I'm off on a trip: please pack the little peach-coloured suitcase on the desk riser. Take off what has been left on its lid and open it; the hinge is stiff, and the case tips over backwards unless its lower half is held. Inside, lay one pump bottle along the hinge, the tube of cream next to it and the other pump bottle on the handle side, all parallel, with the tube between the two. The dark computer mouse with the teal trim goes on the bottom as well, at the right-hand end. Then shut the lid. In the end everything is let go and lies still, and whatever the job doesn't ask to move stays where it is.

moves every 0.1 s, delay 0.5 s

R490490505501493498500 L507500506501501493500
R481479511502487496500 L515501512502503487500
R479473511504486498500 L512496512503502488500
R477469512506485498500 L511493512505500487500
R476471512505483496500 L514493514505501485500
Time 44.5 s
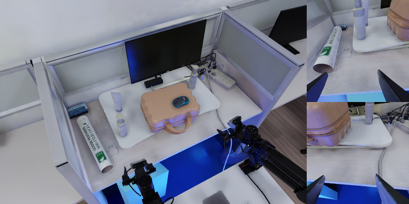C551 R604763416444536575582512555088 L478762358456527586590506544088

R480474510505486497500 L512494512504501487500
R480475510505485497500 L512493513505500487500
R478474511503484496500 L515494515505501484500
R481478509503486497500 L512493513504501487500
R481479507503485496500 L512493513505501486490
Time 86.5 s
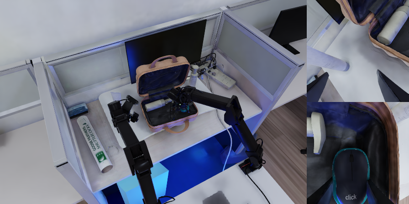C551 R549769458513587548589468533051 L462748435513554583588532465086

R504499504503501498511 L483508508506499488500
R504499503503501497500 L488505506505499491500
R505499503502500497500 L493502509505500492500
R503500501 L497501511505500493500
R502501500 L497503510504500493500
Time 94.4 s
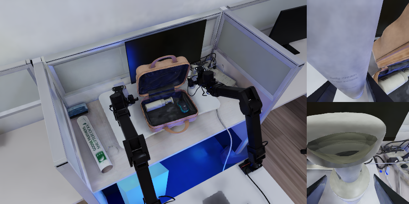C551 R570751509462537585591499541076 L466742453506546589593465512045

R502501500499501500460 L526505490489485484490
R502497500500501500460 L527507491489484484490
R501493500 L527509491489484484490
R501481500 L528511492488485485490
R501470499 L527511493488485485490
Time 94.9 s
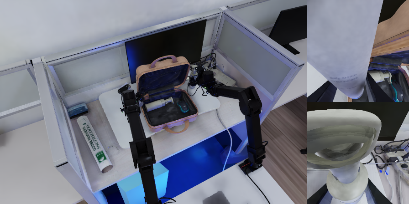C551 R570752509463537585591499541048 L480741449502558582576446536045

R501471500 L528515495488485485490
R500475502504500502490 L528520495486484485490
R499484502503500501490 L528521496486484485490
R499487501 L527520496486485486490
R499486502503500502490 L526521496487485486490
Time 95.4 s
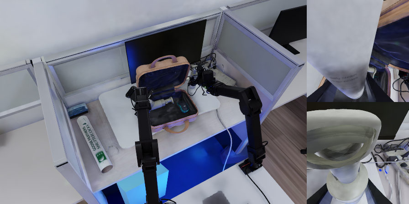C551 R570749509464541584592499540048 L496741446503569572549436559045

R499485502504500502490 L526522496486485486490
R498486501504500502490 L524522496486485485490
R499489501503500502490 L524524496486486485490
R500494501 L521526496486487485490
L519528496486487485490
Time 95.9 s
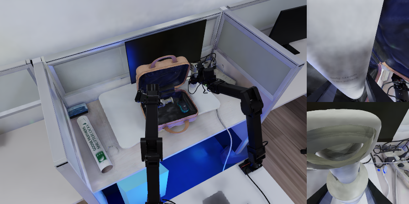C551 R570748509464542584592499540048 L509746446507578562522438575045

L514531497486488484490
L511533498487488484490
L505535499487490485490
L501532500489491487490
L499528499490493489490
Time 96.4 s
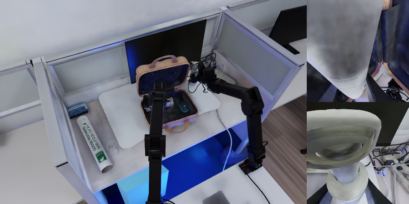C551 R570745509464538585592499540048 L520753446516584551491450586045

L500519498493496494490
L501518499495498498490
L501517499497499500490
L500517500497500500490
L500518499496500501490
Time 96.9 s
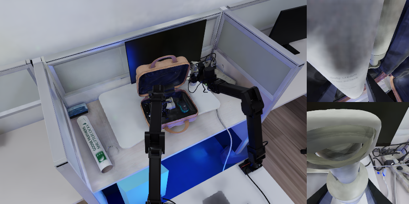C551 R570744509464538585592499540048 L522764447529586543469466589045

L500516498496500501490
L500516498496499501490
L500516499497499501490
L500516498497500501490
L500514497497500501514
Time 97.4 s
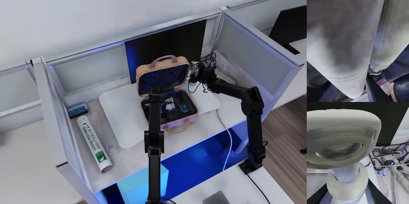C551 R570744509464538585592499540048 L523768449531585542467469589045

L499513495496500501509
L499511495496500501508
L499512494495500501500
L499512494495500502500
L499511494496500502500
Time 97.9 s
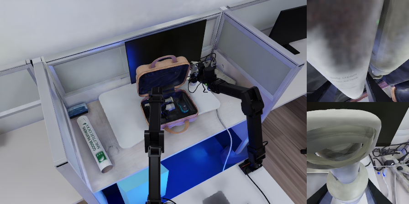C551 R570744509463538585592499540048 L523770450531585543466468589046

L499507496
L500504498
L500501498
hold
hold
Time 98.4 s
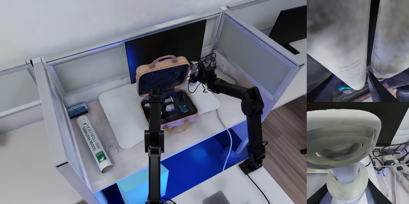C551 R570744509463538585592499540048 L523772449531586541466470589055

hold
hold
hold
hold
hold
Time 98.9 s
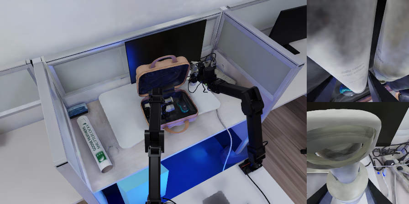C551 R570744509463538585592499540048 L523772449531586540467470590055

hold
R500490488494502504490 L499486495
R501480476488505508490 L499471490
R502479470485507509490 L503462487505500503500
R502487472485507508490 L507459488510501506500
R504495477486507506490 L510464491512502507500
R504496477485508505490 L508468488515503506500
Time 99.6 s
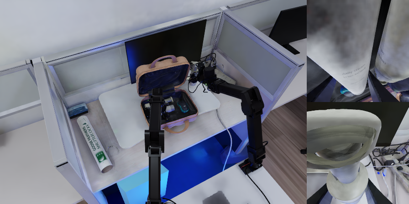C551 R571744508464539584592501539048 L523772448531587539467471590055

R502492475485509506490 L504471482516503506500
R501494478487507505490 L502473487515503505500
R499497478486508505490 L501475486517504504495
R498499475484510505490 L500480479518504504495
R498501479487508504490 L499482485515503503500
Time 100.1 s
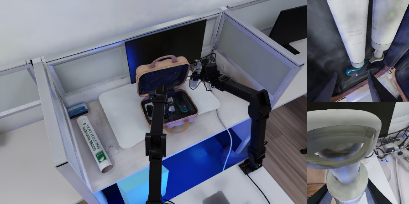C551 R572734497466550579594521528048 L526757439525585546472460588055

R495502477487509504490 L499481485517504503495
R493505475485511505490 L497487477519504504495
R494506480488508503490 L498488484515503503500
R491511479487508503490 L499490487517504502495
R489513476484511504490 L498498478519505503495
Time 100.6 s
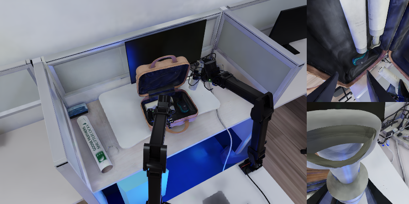C551 R570729487468561572593534512048 L527748427523575562481441578050

R491513481487508502490 L499497484515503502500
R488517479486508503490 L499495487517504502495
R486520477484511503490 L499501481520505503495
R489517481487508502490 L499501486515504502500
R487519478486508502490 L499500489517504502500
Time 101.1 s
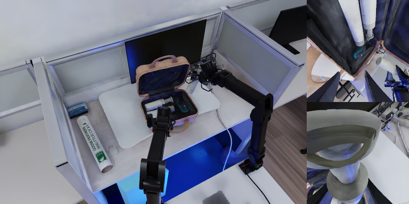C551 R566729478471570565590544493048 L526748414524562575489426566042

R485520477484511503490 L499504483520505503500
R488518481488508501490 L500503487515503502500
R486521478486508502490 L502501494517504502500
R484521477484510503490 L504506493521505502500
R487519481487508501490 L504506494515504502500
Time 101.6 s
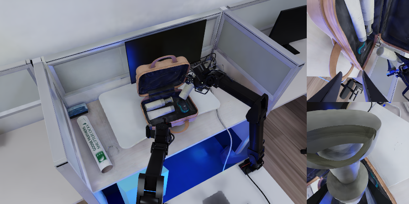C551 R559733469472578555584548475048 L525751405527546584495413549037

R485521476486507501490 L507503502518504501500
R483521476484510502490 L512508508521504502500
R487519480487508501490 L510508505516503501500
R486522477485508502490 L505489505513502500500
R484522476484510502490 L501485503509501500500
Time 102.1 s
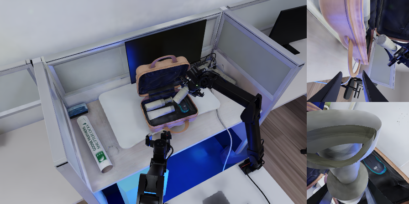C551 R550739460471585544576548456048 L526760397531531590501405532037

R488520480487507501490 L500493501504501500500
R486522476485507501490 L500496501
R483523476483510502490 L500496501
R488521481486507500490 L500496501
R488522478485507500490 L500498501
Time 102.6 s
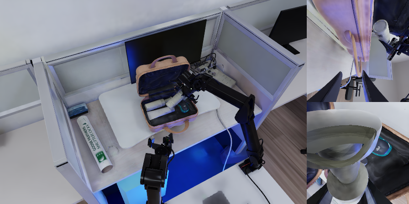C551 R542744453469589532564545438048 L528763399533516593503401515037

R486522478483509501490
R482528476480511502490
R483531475479511502490
R491522483485507500490
R494520489487506500490
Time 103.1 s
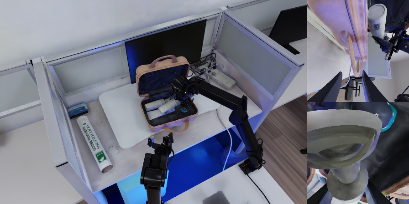C551 R534750444466592520554536424048 L528763399534514593503401514037

R495522491486507500490
R495524491485507500490
R498523493489504498490
R500519494494501498490
R501516495496499498490
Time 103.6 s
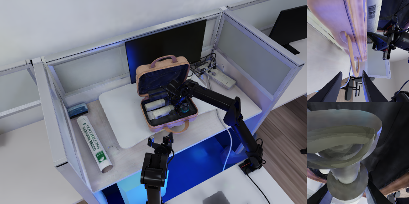C551 R526759437461592504539520410048 L528763399534514593503401513037

R502516494497499497490
R502514494497499497490
R503516494496499497490
R503517494496499497490
R503516494496499497490
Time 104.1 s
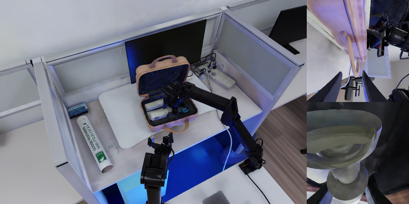C551 R524766437459591498533513407048 L528763399534514593503401513037

R504513494497499496514
R504510493497499497509
R505510493497499497508
R506511494497500496500
R507509494497500495500
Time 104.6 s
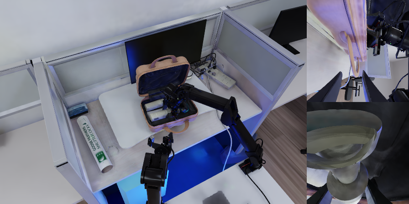C551 R523768437459591498533513407048 L528763399534514593503401513037

R507508494497500495500
R505507496498500497500
R502506499
R501504500
hold
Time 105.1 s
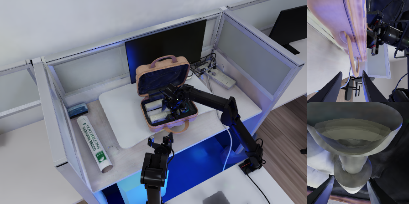C551 R523769436459591497534512407057 L528763399534514593503401513037

hold
R503486500
R505471499
R507464501507499502500
R508466503515499504500
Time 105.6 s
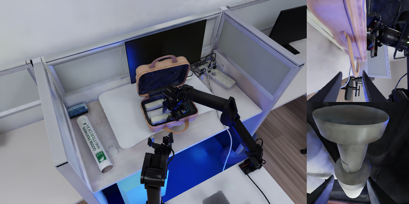C551 R524770435461592495534510407057 L528763399534514593503401513037

R505465507520499507500
R500461510522498510500
R501462513522498510500
R502462514522498509500
R502461514523498509500
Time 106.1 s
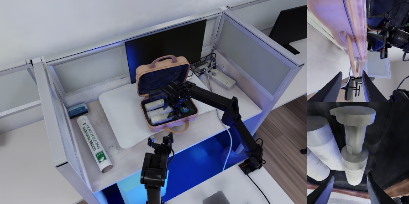C551 R527761435460592502534516407057 L528763399534514593503401513037

R502461514523499509500
R502460514523499509493
R502459515523499509493
R502459515523498509493
R502459515523499509500
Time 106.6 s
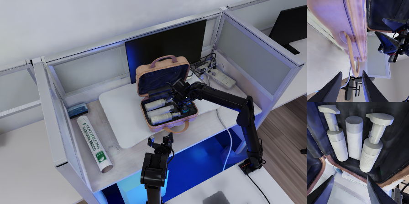C551 R528745440448580529532550419057 L528763399534514593503401513037

R503458515523499510494
R504457515523499510495
R504456515523499510494
R504456515523499509500
R504457515523500509494
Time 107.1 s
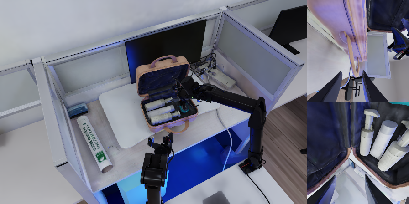C551 R529729446438560551525577441048 L528763399534514593503401513037

R504457514524500509500
R504457513524499510500
R504457513524499510500
R503457512523499510500
R501459511523499509500
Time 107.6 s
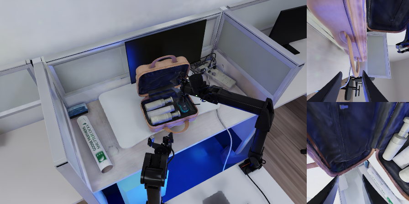C551 R530713453430532564514594469039 L528763399534514593503401513037

R498464513523498509500
R496469514523498508500
R493470514524498509500
R490470513524499510500
R493479507516499507500
